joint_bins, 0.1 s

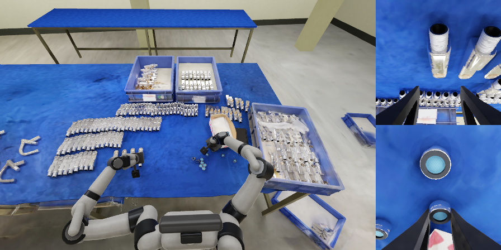R joints 47 158 61 -99 33 -5 -61, 513 -198 17, 5 -7 -100, 81 59 0, 23. L joints 39 97 65 -132 -39 -48 -49, 431 308 79, 54 6 -84, -11 99 -1, 45. Camera -69 18 1013, 63 -3 -77, -4 -100 2

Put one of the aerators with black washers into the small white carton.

119 119 129 119 129 130 128 0 128 128 128 128 128 128 128 131
